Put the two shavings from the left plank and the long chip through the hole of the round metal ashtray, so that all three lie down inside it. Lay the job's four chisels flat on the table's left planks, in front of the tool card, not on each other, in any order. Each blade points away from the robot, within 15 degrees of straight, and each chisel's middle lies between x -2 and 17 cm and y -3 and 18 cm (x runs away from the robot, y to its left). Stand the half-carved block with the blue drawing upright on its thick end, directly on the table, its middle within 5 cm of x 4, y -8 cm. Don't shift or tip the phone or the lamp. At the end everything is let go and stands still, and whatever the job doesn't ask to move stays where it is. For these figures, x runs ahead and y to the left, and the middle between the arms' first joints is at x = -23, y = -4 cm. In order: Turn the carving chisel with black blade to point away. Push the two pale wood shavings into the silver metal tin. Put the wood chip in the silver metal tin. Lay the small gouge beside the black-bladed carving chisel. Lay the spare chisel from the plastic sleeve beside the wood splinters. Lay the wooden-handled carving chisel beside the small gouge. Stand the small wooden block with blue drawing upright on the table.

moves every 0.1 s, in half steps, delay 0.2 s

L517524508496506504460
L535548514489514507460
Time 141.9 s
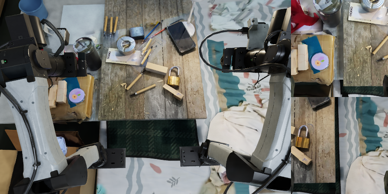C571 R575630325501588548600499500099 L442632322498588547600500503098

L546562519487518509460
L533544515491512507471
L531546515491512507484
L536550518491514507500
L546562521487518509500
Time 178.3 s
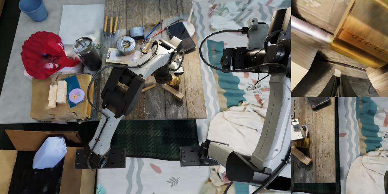C571 R575630325501588548600499500098 L519705340500600498533498406007

L500500500500500500495
L500500500500500500507
hold
hold
hold
L503466506507500495500
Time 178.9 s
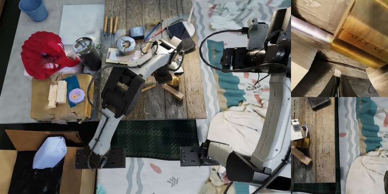C571 R575630325501588548600499500098 L519705340500600498533498406006

L509430513515500489500
L509424513515500487500
L509418515517500488500
L482412536517498490500
L456406558517498494500
L442412578521498494500
L436418594527500493500
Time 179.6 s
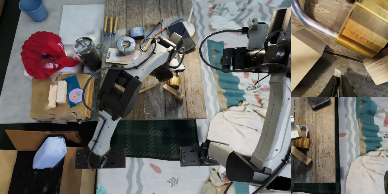C571 R575630325501588548600499500098 L519699341503600502533501406006

L435432586524502496500
L438438580524504496500
L437442582524502498500
L433452582522502498500
L435456586524502498500
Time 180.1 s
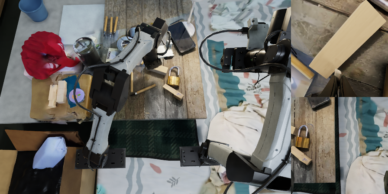C571 R575630325501588548600499500098 L507692355504600509535507407006

L433470584522502500500
L431480581518502502500
L431490581518502504500
L432492579518502504500
L434492574516502504500
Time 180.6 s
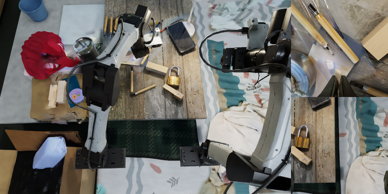C571 R575630325501588548600499500098 L494688369506598519537516408006

L450488557514502503500
L459492550514502501500
L465494547512502501500
L465496543512502501500
L466498539510500501500
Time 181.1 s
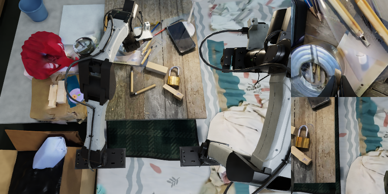C571 R575630325501588548600499500098 L485690379505597525537521410006

L470496533508500501500
L475496530508500501500
L477494530508500501500
L477490530508500501500
L477490530508500501500
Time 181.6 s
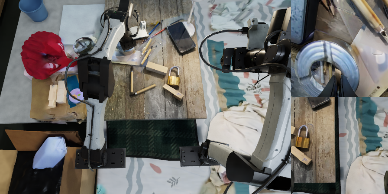C571 R575630325501588548600499500098 L481693383505596527537523410006

L477490528508500499500
L481488524508500499500
L486486521508500499500
L490484517508500499500
L490486515506500499500
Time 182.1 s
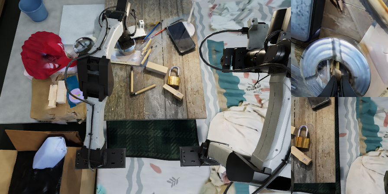C571 R575630325501588548600499500098 L479694385504596528537525410006

L489486513
L489488511
L491486511
L495488510
L499492506
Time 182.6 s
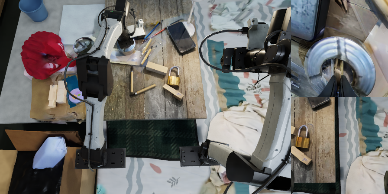C571 R575630325501588548600499500098 L478693386505595530537526411006

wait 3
L500510500
L498514500498500502500
L498520500
L498524498496500502500
L498526500
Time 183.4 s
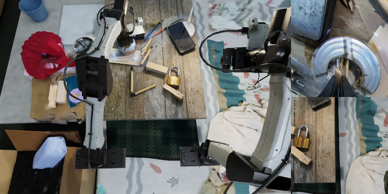C571 R575630325501588548600499500098 L478692387505595531537527411006

L498526500496500502500
L498522498
L498516498
L498506498
hold
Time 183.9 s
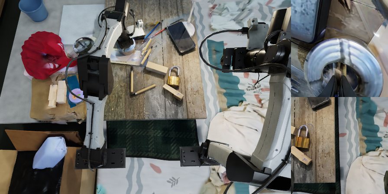C571 R575630325501588548600499500098 L478696387505596529536526410006

hold
L498502498500500502514
L498502498500500502507
hold
hold
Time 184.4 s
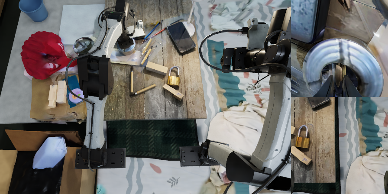C571 R575630325501588548600499500098 L478696387505596529536525410014

hold
hold
hold
hold
L498504498
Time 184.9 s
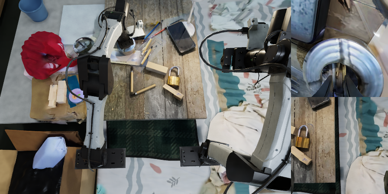C571 R575630325501588548600499500098 L478696387505596529536526410014

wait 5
L502464504506500499500
L503430506514500497500
L503422508517500496500
L503416508517500496500
L521430496511488491505
L536450486504474484505
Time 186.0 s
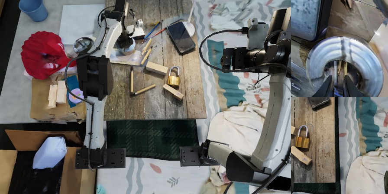C571 R575630325501588548600499500098 L477694388504595531536527411014

L549466477498464480500
L562476468496458478500
L570480467494456477500
L568480469494454475500
L565480472496452476500
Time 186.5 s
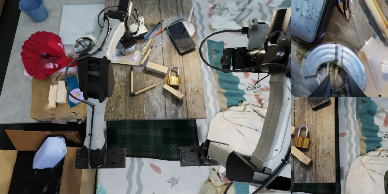C571 R575630325501588548600499500098 L483692385505595530552523417018

L561484470494450475500
L563482472494452475500
L559478478496456478500
L552476483498464480500
L544480486500470482500
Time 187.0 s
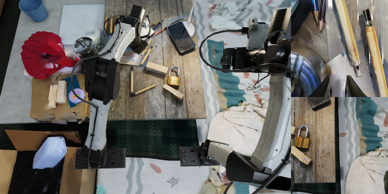C571 R575630325501588548600499500098 L493696379506597525574512434018

L535482488500476484500
L531482487499480486500
L531478491501484488500
L533478491503486488500
L533478491503488488500
